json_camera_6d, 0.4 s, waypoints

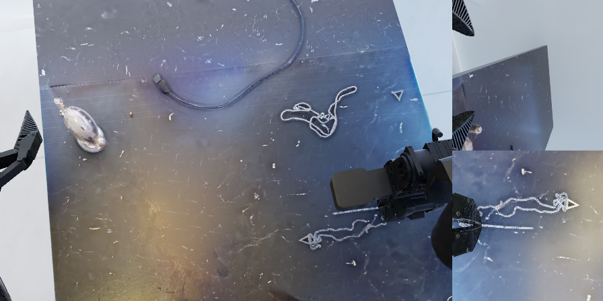R 261 91 894, -1 30 95, -17 -94 29, 1. L -348 -78 844, 12 -82 56, 99 11 -4, 95. Camera 899, 0 -30 -95
{"right": {"position": [0.261, 0.091, 0.894], "rotation": [-0.985, 0.164, -0.059, -0.174, -0.940, 0.294], "gripper": 0.001}, "left": {"position": [-0.348, -0.078, 0.844], "rotation": [0.033, -0.561, -0.827, 0.993, 0.114, -0.038], "gripper": 0.095}}

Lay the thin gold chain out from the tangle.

{"right": {"position": [0.273, 0.088, 0.894], "rotation": [-0.983, 0.176, -0.053, -0.184, -0.938, 0.294], "gripper": 0.000}, "left": {"position": [-0.348, -0.078, 0.844], "rotation": [0.033, -0.561, -0.827, 0.993, 0.114, -0.038], "gripper": 0.095}}
